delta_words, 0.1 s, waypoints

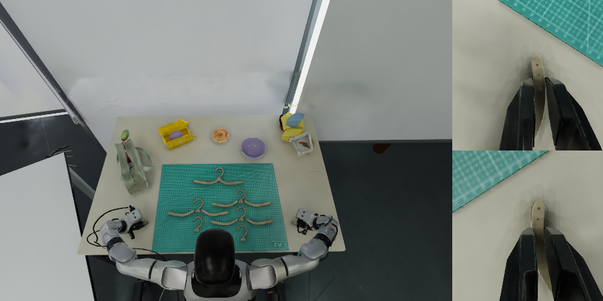R 335 1152 350, -46 86 25, 49 1 87, 9. L -385 1156 351, 49 81 32, 56 -1 -83, 10. Camera 1179, 0 84 55, 100 0 0

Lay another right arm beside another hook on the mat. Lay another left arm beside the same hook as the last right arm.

R left 9 up 18 near 1 tipaway 0 close 9 L up 10 tipaway 0 close 10
